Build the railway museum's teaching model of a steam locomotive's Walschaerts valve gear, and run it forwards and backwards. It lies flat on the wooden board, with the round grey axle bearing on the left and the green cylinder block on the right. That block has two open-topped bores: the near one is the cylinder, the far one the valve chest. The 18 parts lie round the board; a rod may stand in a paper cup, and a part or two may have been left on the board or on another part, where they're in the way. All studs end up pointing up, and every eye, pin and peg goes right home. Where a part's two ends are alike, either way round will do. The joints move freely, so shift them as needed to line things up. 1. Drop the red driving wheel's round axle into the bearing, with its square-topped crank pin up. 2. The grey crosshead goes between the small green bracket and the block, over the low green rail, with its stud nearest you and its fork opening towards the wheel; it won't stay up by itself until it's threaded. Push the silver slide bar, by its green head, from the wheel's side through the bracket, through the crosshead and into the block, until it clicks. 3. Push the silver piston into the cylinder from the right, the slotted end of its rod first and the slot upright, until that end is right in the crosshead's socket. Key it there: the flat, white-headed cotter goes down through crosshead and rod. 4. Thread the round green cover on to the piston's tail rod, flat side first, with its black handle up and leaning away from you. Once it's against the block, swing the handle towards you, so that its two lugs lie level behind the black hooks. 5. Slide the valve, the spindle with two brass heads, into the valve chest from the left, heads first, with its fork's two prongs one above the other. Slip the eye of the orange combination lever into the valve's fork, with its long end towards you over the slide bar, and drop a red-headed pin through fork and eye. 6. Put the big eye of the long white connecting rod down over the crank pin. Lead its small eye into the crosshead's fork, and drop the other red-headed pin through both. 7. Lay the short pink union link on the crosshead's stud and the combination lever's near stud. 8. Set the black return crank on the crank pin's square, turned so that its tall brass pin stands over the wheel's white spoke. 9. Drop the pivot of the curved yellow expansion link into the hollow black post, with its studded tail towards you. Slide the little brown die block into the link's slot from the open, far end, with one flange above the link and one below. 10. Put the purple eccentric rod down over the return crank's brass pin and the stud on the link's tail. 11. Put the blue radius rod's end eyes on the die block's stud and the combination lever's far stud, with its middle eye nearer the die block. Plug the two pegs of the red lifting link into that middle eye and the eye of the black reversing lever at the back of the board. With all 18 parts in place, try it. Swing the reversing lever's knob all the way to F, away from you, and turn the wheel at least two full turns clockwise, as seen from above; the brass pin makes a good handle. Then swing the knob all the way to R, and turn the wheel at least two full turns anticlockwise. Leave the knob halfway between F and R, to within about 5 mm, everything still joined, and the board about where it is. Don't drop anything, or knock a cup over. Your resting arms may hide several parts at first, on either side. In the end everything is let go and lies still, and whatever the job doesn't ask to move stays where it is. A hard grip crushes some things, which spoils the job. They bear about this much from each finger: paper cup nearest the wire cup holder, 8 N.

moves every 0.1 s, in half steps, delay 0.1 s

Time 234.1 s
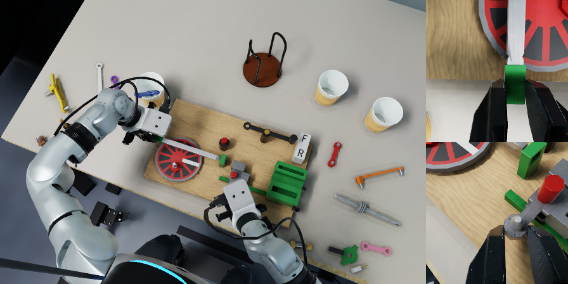C571 R507726296469563571591499541015e546697230 L464728328538592488469501405015e424676293

L508500499
L508500499
L510500498
L516500496
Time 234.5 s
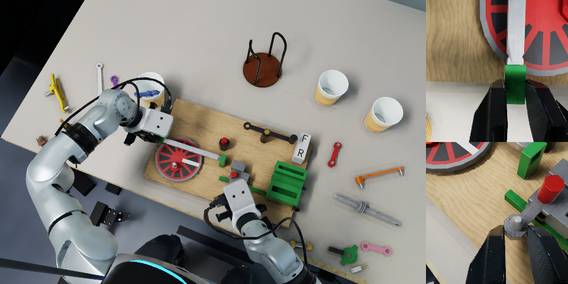C571 R507726296469563571591499541015e546697230 L465728328537592489470501405015e424676293

L517500495
L520500496
L520500496
L519498499
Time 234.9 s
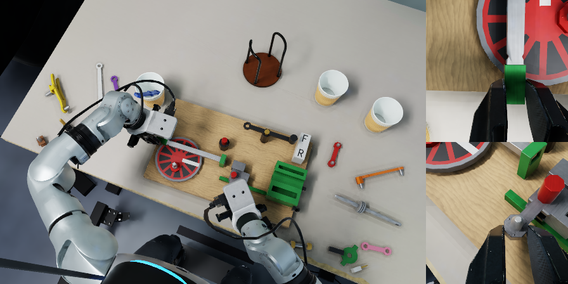C571 R508726296469563571591499541015e546697230 L467728326537592488469501405015e425676293

L519498499
L519498499
L517498499
L515498500
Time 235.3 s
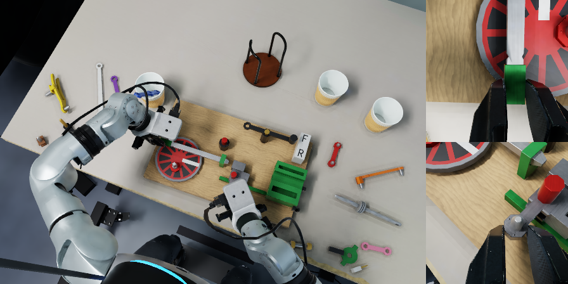C571 R508726296469563571591499541015e546697230 L470728326537592488469501405015e425676294

L515500500
L513500501
L513498501
L515498500
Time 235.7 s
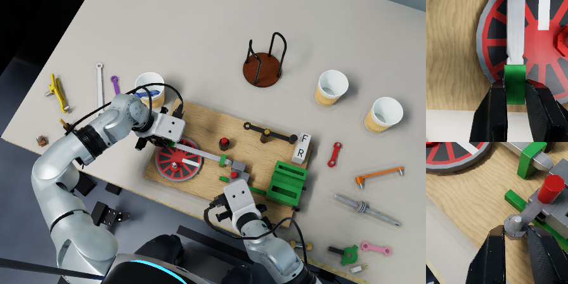C571 R508726296469563571591499541015e546697230 L472728325538592488469501405015e426677294

L519498499
L519498499
L519498499
L521498498
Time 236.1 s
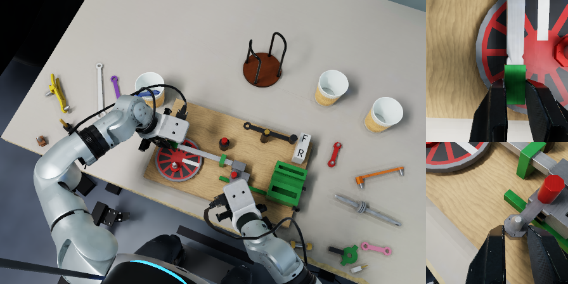C571 R508726296470563571591499540015e546697230 L474728324537592488470500405015e427677295

L521498498
R496500502 L522498500
R494498500 L523498499
R494498500 L521498498
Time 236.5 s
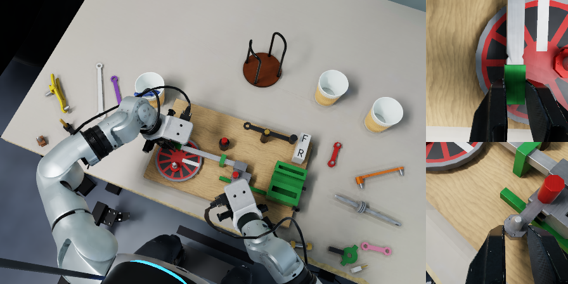C571 R508726296470563572592498540015e546697230 L476728323537592488470500405015e428677295

R496498500 L521498498
R496498500 L523498499
R496498500 L525498498
R496498500 L525498498
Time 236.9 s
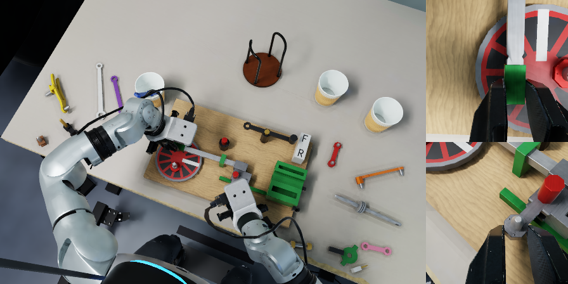C571 R509726296471563572592498540015e546697230 L477728323536592488470500404015e429677296

R496498500 L529496497504504498490
R496498500 L533496495503506497490
R496498500 L500500500500500500490
R496498500 L500500500
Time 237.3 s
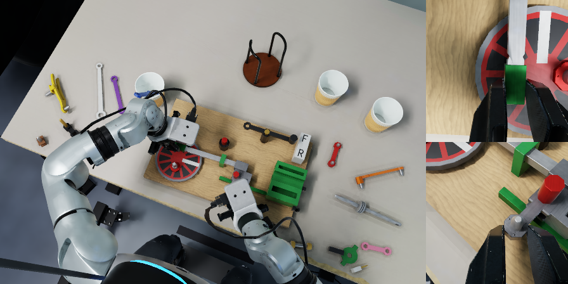C571 R509726296470563572592498540015e546697230 L477728323535593489472499404015e430677296

R496500500 L507500497
L507500497
L508500499
L505498502501506497490
L503496507504510494490
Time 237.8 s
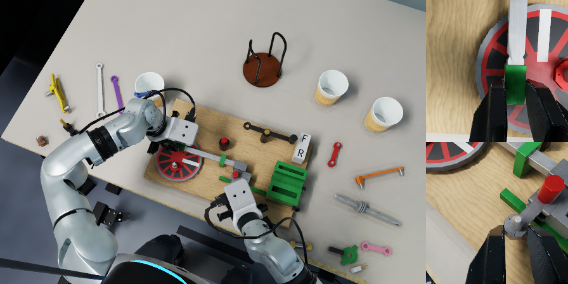C571 R508726296470563572592498540015e546697230 L477728323535593489472499404015e430677296

L505496507504510494490
L503496503503506497490
L503496501
L503496501
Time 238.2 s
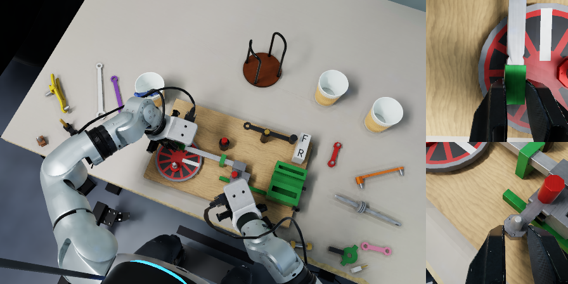C571 R508726296469563571591499541015e546697230 L477728324537592488468501405015e429677296

L503496501
L503496501
L503496501
L503496501
L503498501
L503498501
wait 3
R500500500500500500516
R500500500500500500516
R502502499499502498512
R511506500
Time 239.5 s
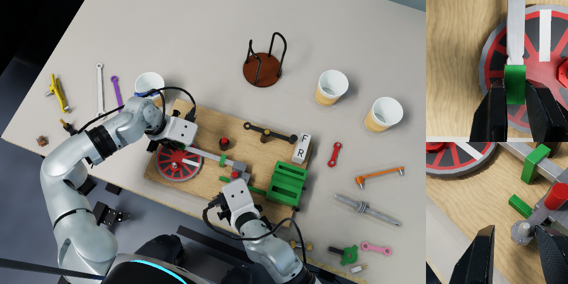C571 R506725296468562572591500541030e546698231 L478728323537592488467501405015e429677296

R508506499
R506504500
R504504500
R510492487
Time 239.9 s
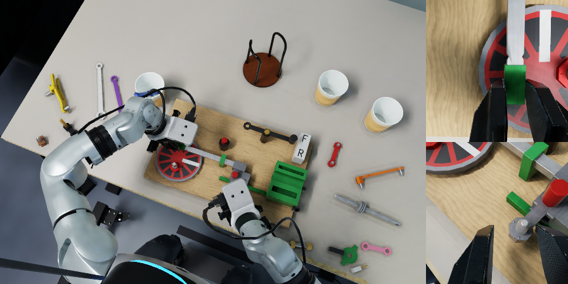C571 R507726296469563571591499541030e547697229 L478728323537592488467501405015e430677296

R515480474
R527464467502510506500 L506500498
R535454470502520510500 L511500495
R552454485502540516500 L517500495
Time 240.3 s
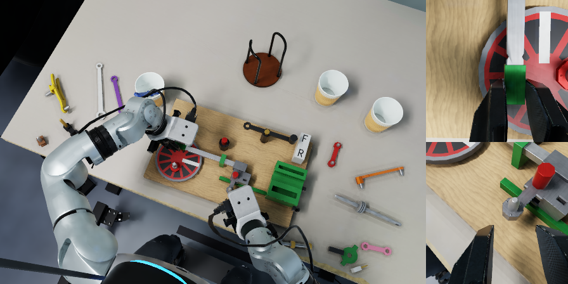C571 R513722290474563573595502532030e548695224 L479728323537592488467501405015e430678296

R562458498502556521500 L519502494
R573468504500566526500 L521502493
R578474505500570526500 L521502493
R582482505498574527500 L523502493
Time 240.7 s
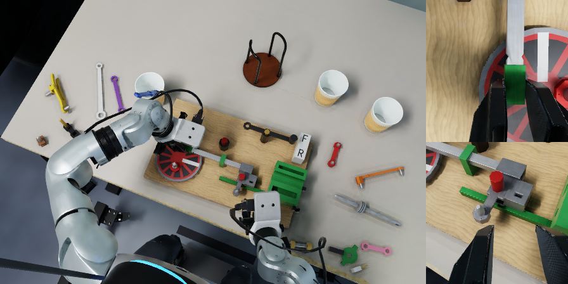C571 R524717290492561579599513499030e548695219 L483728322537592488468500405015e432678297

R581488503498574527500 L527502491
R583494502498574527500 L527502491
R582498500498574527500 L527502491
R584500500496574526500 L527502491
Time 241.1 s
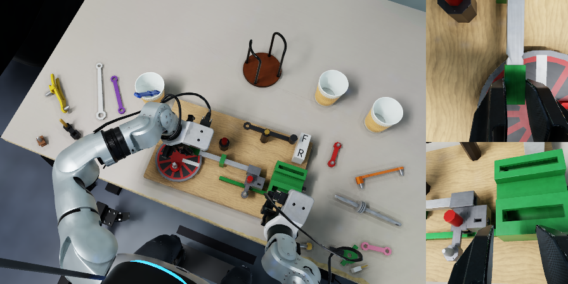C571 R539716290521564574583529452030e545698219 L488728320537592488469500405015e436679298

R584500498496574526500 L528502490
R584500498497574525500 L529500492
R583502496497576525500 L530500490
R583508496496576526500 L527500493
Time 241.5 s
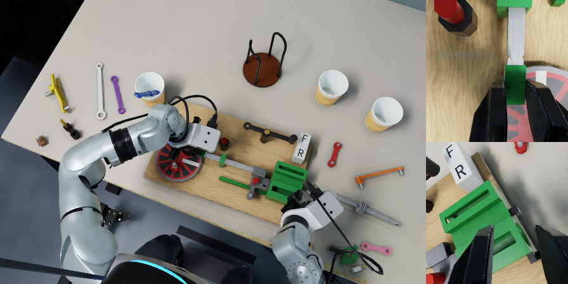C571 R550716291538569561554537424030e543701224 L489728319535593488471499404015e438679298

R585512495496576526500 L524500494503506497490
R586526494495576524500 L517500495
R584536493497576523500 L504500500
R582550494497576523500 L504500500
